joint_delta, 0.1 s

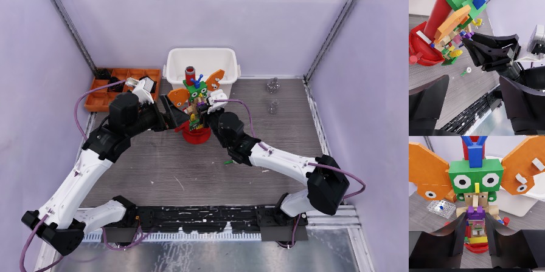R joints 50 82 55 26 24 1, 343 7 284, 90 44 -1, 44 -90 -2, 31. L joints -30 60 70 -31 12 -38, 256 91 343, 69 -64 -34, -33 -69 64, 86. Camera -171 7 968, 49 -1 -87, -1 -100 0

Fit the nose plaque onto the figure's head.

R497503503499497499485 L500500500500500500501
